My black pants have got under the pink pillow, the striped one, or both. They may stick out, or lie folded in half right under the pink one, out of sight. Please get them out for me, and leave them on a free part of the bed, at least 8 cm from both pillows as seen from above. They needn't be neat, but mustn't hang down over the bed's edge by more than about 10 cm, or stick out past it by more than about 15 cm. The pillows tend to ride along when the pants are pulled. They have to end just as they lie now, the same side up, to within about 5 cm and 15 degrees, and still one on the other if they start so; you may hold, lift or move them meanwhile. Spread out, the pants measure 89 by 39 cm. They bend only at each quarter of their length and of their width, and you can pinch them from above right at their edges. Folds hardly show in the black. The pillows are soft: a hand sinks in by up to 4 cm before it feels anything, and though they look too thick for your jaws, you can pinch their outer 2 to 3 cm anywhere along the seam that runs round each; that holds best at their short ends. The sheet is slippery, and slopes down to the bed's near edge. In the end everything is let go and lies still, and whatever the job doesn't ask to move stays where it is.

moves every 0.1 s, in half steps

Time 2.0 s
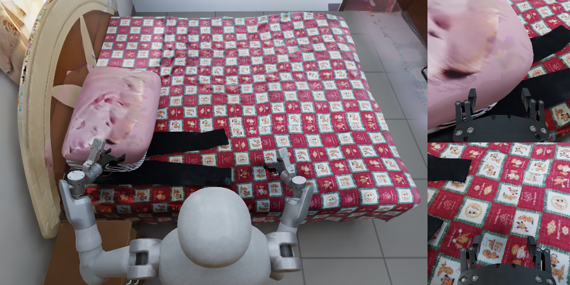C561 R578809388474561575595502532070e572800270 L387772384527557578594503466070e385772266

R470504493499492496500 L492514488497504510500
R440508487499484490500 L484528478496510520500
R429508485498480488500 L482534472495510523500
R429508485498478488500 L481536471493510523500
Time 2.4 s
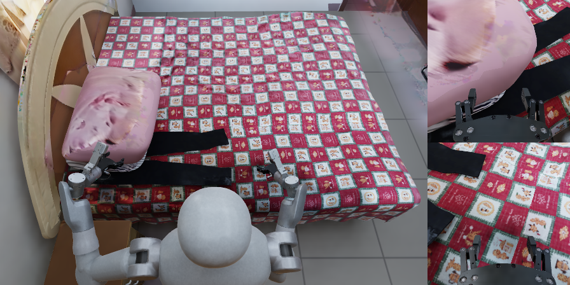C561 R567810386470563571591496541070e573800268 L385777380524562575591514460070e384770261

R428508483498478488500 L481536469493510523500
R430510482499480490500 L481534471493510523500
R429510485497480491500e522494497 L484536472495510523500e490476465
R429508485498480488500e527494503 L482536472495510523500e492476465
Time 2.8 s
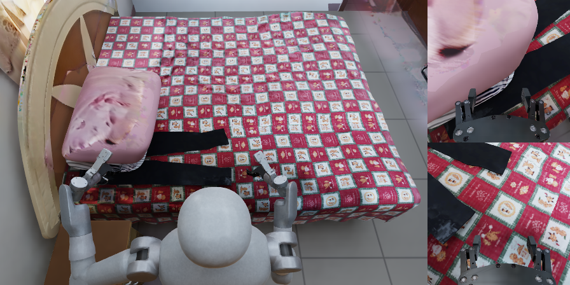C561 R553812383465567566583490554070e575799267 L381783375518567572584528453070e383766255

R431506484498480488500 L481538471493510522500
R431506484498480488500 L483536474495510523500
R430506486498478488500 L483536476497510522500
R430506486499478490500 L484536478499508522500
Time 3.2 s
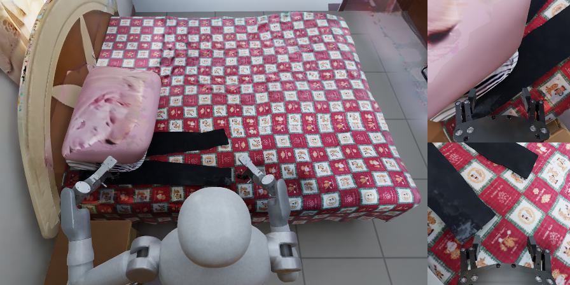C561 R540814380462571560575485565070e579798269 L377789371512571569575539447070e382764250

R430506486499480490500 L481536483503508520500
R429508485498480488500 L483538487505510520500
R430508486498480488500 L483538489507508519500
R432508488499480490500 L485540493508508518500
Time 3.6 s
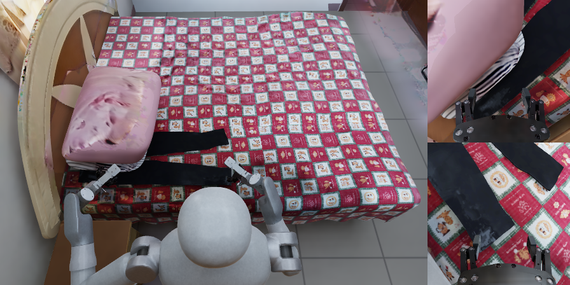C561 R525816377460575553562480576070e580798276 L373797369505569572563554444070e385766245

R430508486499480490500 L485542495509510520500e512504475
R432510488498480488500 L483542495508508518500
R430512488498480488500 L483544493508508518500
R431512490499482490500 L482544496510510518500
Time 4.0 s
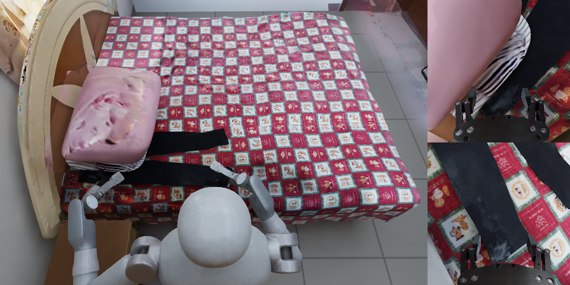C561 R511819374460579546549477584070e579797285 L369804369500563578550567445070e388767240

R431512490499482492500 L483544495510508518500
R431514490499482490494 L482544498510508518500
R429518491499482490494 L485544499510510518500
R429516491499482492500 L482542498510508518500
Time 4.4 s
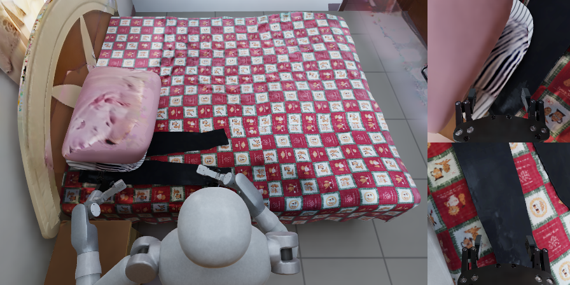C561 R497822371460582540537475589065e575796293 L366811369497555583535578449070e390769238

R431516490499482490500 L485544501510508518500
R429518491499482490500 L485546505509508520500
R432516492499482492500 L486544507509506520500
R431518490499482492493 L486542515509506520490
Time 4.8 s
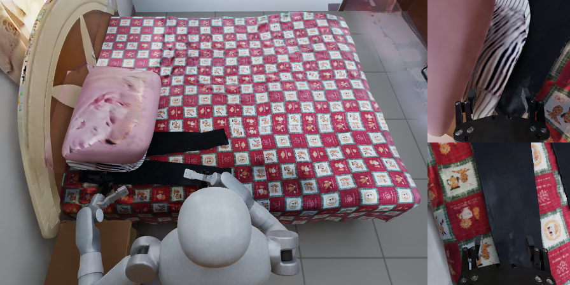C561 R485826370461585534525474593065e568794300 L362819370494549587521586453070e391770239

R432518492499484490493 L488544521509506520490
R435516491499484490495e462480543 L490540525508506518493
R458508496500490494500e480484533 L495524517506504511500
R468506500501492496500 L495518517503502509488
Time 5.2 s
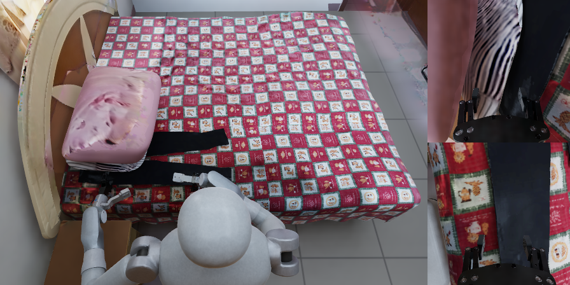C561 R472830368463588529514474596058e561791307 L360827374492543590508590458058e391773244

R468508499501492496500 L494520519504502511488
R467506497501492496500 L495520517503502509492
R473506497501492496500 L496516514503502508500
R478504497499494498500e491486522 L498514511502500506500
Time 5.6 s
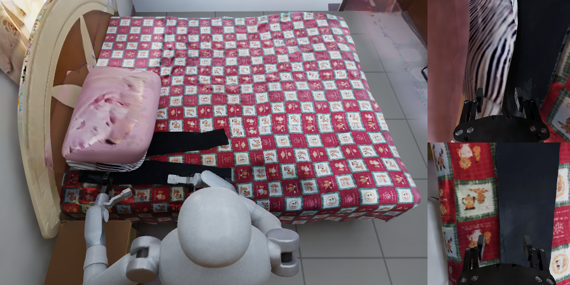C561 R466831367463589527508474596058e556790310 L359830377490540591501592460049e391775247

R482504498499496498500e495486523 L497512510502500506500
R491502505 L499508509
R490502501501498497500 L498508507503500503500
R487502498499496498500 L498508507
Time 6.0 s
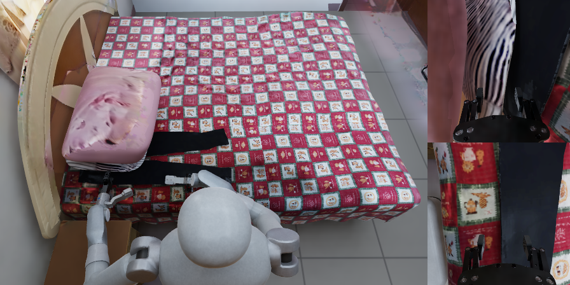C561 R464832367464590526506474596058e555788312 L359831379489538592498592461049e391776249

R487502498 L498510505501500502500
R489502498499496498500 L498506505501502504500
R493502498e500490513 L499504504
Re504492511 L501504502
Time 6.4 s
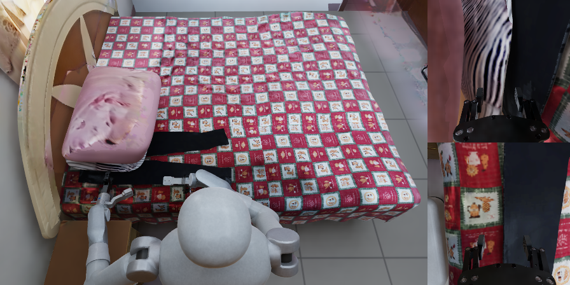C561 R462832366464590525503475597058e554787314 L358833380489537592496592462049e391777251

R502500506
hold
hold
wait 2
R492526507 L498510518500500500494
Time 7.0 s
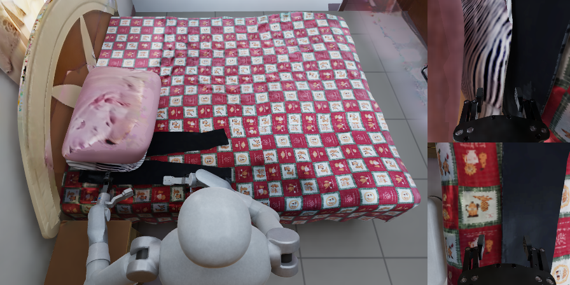C561 R462832366465590525503474597058e554786314 L358833380489537592496592462049e392777251

R485546512 L497516533500500500494
R486542503 L498508530
R488532502498498501500 L497504529
R487530505 L497508527
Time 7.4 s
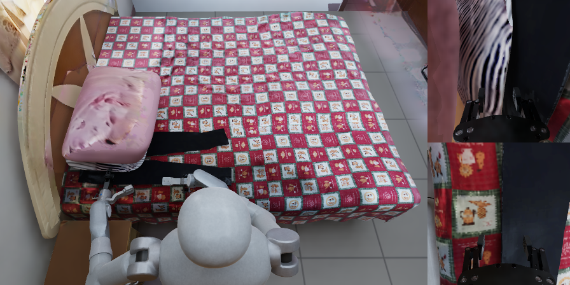C561 R459841369465590525502474596058e550788312 L358836386489537592495592462043e392780257

R489530504 L497508527
R492522501 L498506520
R494518502 L501506515
R492516503 L502508512
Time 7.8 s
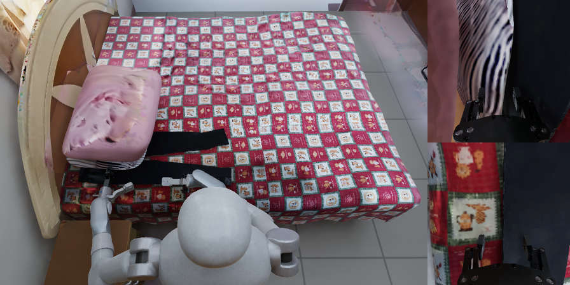C561 R458845370465590525502474596058e548788311 L357837390489537592495593463043e393781262

R494514500e498494507 L502508512
R494512500e501494510 L503508509
R499510504 L503510508
R498510505 L502514506
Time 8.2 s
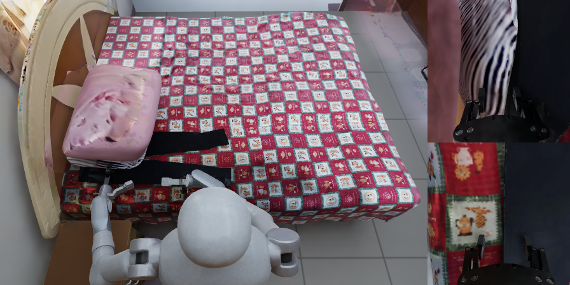C561 R457847370464590525502474597058e547787312 L357837392489536593495593463043e393781264

R497512503 L502514506
R496508501 L503514501
R500506500500500500460 L504514499496500499460
R501504497500498500460 L503514497496500499460
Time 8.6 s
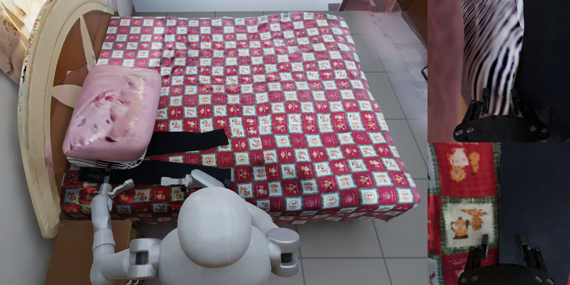C561 R456847372464589527503472596038e546787312 L356836394489535593495593464027e394782266

R501506491497498499460 L504518492496500499468
R502510489496500499471 L504524488494500500479
R503510490496500499471 L504524488494500500480
R503508490496500499471e504498505 L504524488494500500480
